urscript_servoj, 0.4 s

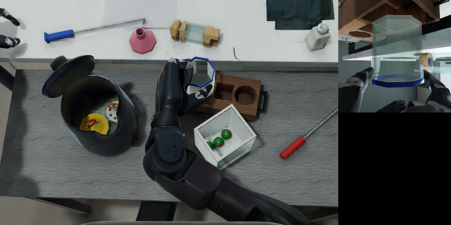R joints -38 10 49 22 -137 9 56, 496 18 36, 55 -72 -43, 79 61 0, 65, tips -1 87 171, -5 170 181, -10 98 117, -31 99 119, -48 100 120. L joints -53 48 -40 53 4 2 -19, 598 433 41, 9 -42 -90, 98 22 0, 36, tips -8 108 159, -6 169 167, 8 110 110, 33 113 109, 41 115 111. Camera 148 -3 849, 31 9 -95, 5 -100 -8
servoj([-0.6570, 0.1714, 0.8596, 0.3860, -2.3903, 0.1548, 0.9728]) # right
rq_move(69) # right
set_thumb([-0.001, 0.087, 0.171]) # right
set_index([-0.005, 0.170, 0.181]) # right
set_middle([-0.010, 0.098, 0.117]) # right
set_ring([-0.031, 0.099, 0.119]) # right
set_little([-0.048, 0.100, 0.120]) # right
servoj([-0.9327, 0.8413, -0.6962, 0.9283, 0.0646, 0.0294, -0.3331]) # left
rq_move(152) # left
set_thumb([-0.008, 0.108, 0.159]) # left
set_index([-0.006, 0.169, 0.167]) # left
set_middle([0.008, 0.110, 0.110]) # left
set_ring([0.033, 0.113, 0.109]) # left
set_little([0.041, 0.115, 0.111]) # left

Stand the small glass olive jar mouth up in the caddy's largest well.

servoj([-0.6443, 0.1710, 0.8701, 0.4023, -2.4004, 0.1915, 0.9457]) # right
rq_move(199) # right
rq_move(138) # left
set_index([-0.006, 0.168, 0.167]) # left
